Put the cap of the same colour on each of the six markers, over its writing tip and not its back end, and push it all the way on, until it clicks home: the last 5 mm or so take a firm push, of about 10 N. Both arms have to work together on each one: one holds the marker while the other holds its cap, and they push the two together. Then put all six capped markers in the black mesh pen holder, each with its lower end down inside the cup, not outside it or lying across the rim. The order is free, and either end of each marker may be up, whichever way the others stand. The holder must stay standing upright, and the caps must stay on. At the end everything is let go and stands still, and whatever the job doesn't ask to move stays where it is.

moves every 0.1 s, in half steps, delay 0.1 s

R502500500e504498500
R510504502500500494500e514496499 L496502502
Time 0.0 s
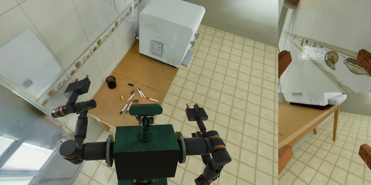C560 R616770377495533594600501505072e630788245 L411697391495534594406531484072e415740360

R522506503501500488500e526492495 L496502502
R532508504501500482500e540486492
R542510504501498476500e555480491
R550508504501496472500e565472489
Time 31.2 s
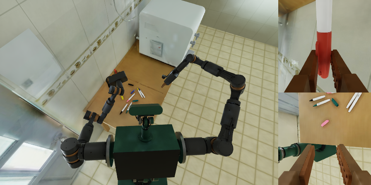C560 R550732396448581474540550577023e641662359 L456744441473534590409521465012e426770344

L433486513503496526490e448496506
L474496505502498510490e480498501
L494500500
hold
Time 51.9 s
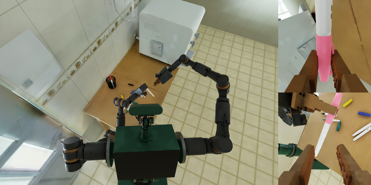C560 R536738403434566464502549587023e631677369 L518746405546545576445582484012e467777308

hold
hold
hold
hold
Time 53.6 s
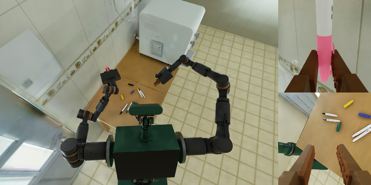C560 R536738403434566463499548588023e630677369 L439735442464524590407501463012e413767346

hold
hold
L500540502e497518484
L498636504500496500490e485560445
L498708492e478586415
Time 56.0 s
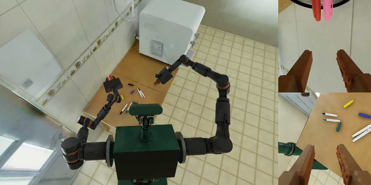C560 R536738403434566463499548588023e630677369 L441755435463524590408500462026e412778336

L515406469
L509446482
L504482498
hold
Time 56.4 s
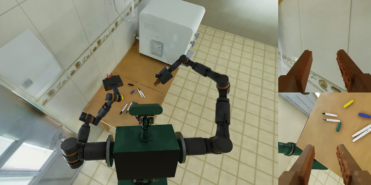C560 R536738403434566463499548588023e630677369 L444739430464523590407501463026e416773341

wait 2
R490512498504496498500e488502503
R466548492514484493500e455508510
R439588483525470489500e415516516
R413618470535454486500e381524514
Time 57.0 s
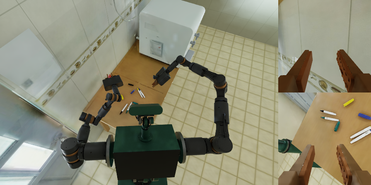C560 R533742403437569464495543590023e626677370 L444739430464523590407501463026e416773341

R400634461545442484500e360530505
R388640447549430486500e342534493
R387628443551424488500e341536476
R385614435551420490500e344536461
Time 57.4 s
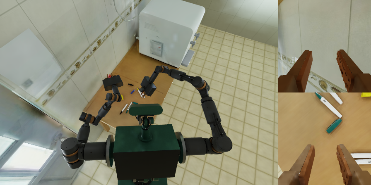C560 R513770395460586468458514590023e597683371 L444739430464523590407501463026e416773341

R391590435544422494500e360532449
R403568441538430496500e382528446
R424542452528448497500e416520454
R452524466518468499500e449510470
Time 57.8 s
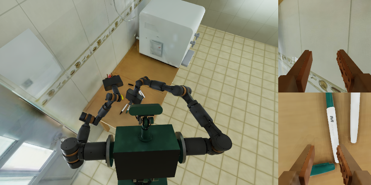C560 R488792382480597485413490549023e567690361 L444739430464523590407501463026e416773341

R481508487506488500500e482502489
hold
hold
hold
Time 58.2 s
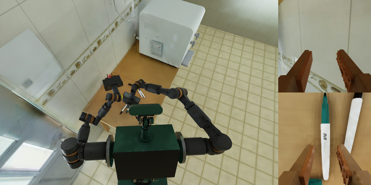C560 R484794379482598488409488540023e561691358 L444739430464523590407501463026e416773341

hold
R498510500e498508500
R494530498e492524500
R494534498e492526500
R496518498e496512500
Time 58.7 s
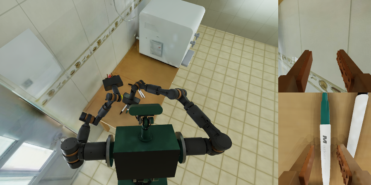C560 R484797379482598488409488540023e561694358 L444739430464523590407501463026e416773341

R500504498
hold
hold
hold
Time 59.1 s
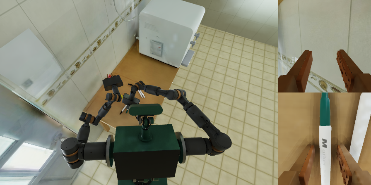C560 R483799379482598488409488540023e560695358 L444739430464523590407501463026e416773341

hold
R500500502500500500476
R500500500500500500476
R498500500500500500485
R500500500500500500490
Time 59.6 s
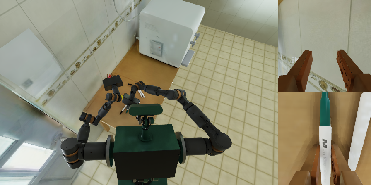C560 R483799379482598488409488540010e560695358 L444739430464523590407501463026e416773341

R500500500500500500490
R500500502500500500490
R500476500
R500450500
R500468500492546496490
R500494500484592489490
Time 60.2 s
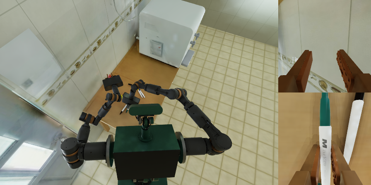C560 R483793379481598488412489547010e560692357 L444739430464523590407501463026e416773341

R500500502483600487490
R500500502483600487490
R532480507478566497490
R562458511478526509490
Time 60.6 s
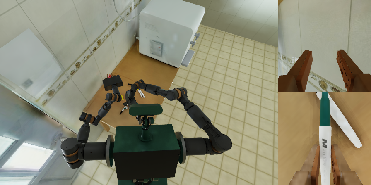C560 R484793378481597486465506594010e561688356 L444739430464523590407501463026e416773341

R575450520477522513490
R573452519477522511490
R573452517477522511490
R573452515477520513490
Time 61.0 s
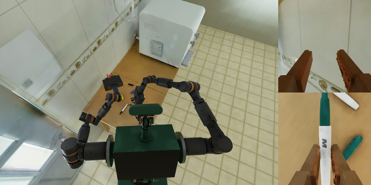C560 R499783381470592474481521596010e579680364 L444739430464523590407501463026e416773341

R573450515475520513490
R571452517477522511490
R573452517477522511490
R573452515477522511490
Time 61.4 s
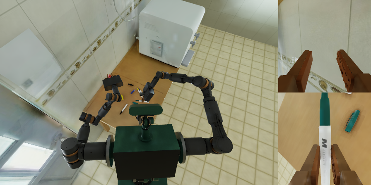C560 R514772384458583464493536593010e600676369 L444739430464523590407501463026e416773341

R571452515477522511490
R571452515477520513490
R571454517477522513490
R573454519475522511490
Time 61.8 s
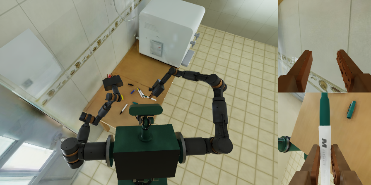C560 R530762387445572458503552585010e620675369 L444739430464523590407501463026e416773341

R571454515477520511490
R571454517477522511490
R542474510486512507490
R512494505
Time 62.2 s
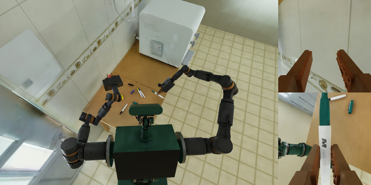C560 R544752390433560456511566574010e635675367 L444739430464523590407501463026e416773341

hold
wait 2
L500500500498498496500e508498500
L498504506497492482500e530498501
L497514512492484466500e556494501
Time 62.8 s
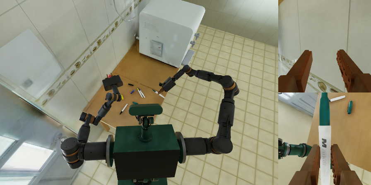C560 R544752390432559456511566574010e636675367 L443740431463525589408503461026e418773341

L502532510484476453500e584488498
L516554505479472443500e604484493
L536582494471470437500e617478483
L563608477459470434500e625470476
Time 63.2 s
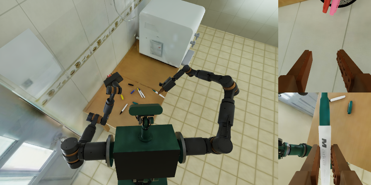C560 R544751390432559456511566574010e636675367 L443746433460545580420525446026e432771341

L594626454451472438500e626462470
L623632430447474443500e620458462
L643628405442480451500e608456455
L656612385440488457500e598454453
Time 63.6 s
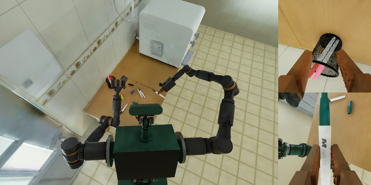C560 R544751390432559456511566574010e636675367 L464775421478587544453530417026e460762333

L648586381445494467500e582456454
L630564386455496476500e564462459
L601540407467500484500e546474466
L563522439478502491500e527482481
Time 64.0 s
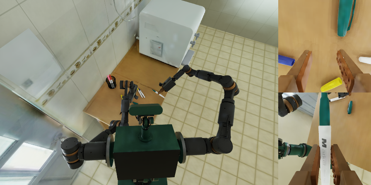C560 R544751390432559456511566574010e636675367 L491792400496599511462509408026e476754325

L525506475492500496500e510492492
L506500492
L502500496
hold
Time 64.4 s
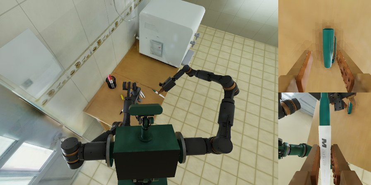C560 R544751390432559456511566574010e636675367 L499795392501600502462502408026e479752322

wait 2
L500512496e500504498
L496530494e498512492
L496534494e498514490
L498518496e498506496
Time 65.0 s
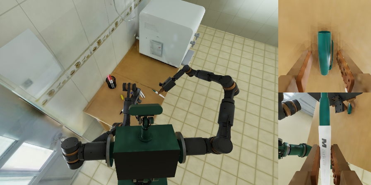C560 R544751390432559456511566574010e636675367 L498798391501600501462501407026e479754321

hold
hold
hold
hold
L500498500498500500474
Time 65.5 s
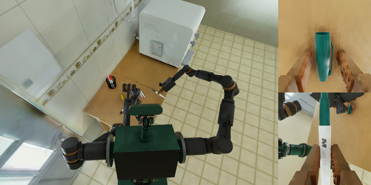C560 R544751390432559456511566574010e636675367 L498800391501600501462501407026e479755320

L500498500500500500474
L500500500500500500483
L500500500500500500489
L500498502500500500489
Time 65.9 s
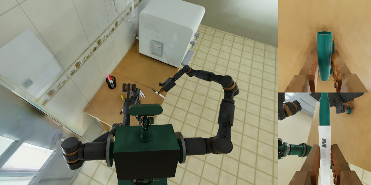C560 R544751390432559456511566574010e636675367 L498800391501600501462501407012e479754321

L500500500500500500489
L500476500
L500452500
L512444509516504499490
L525444513530508497490
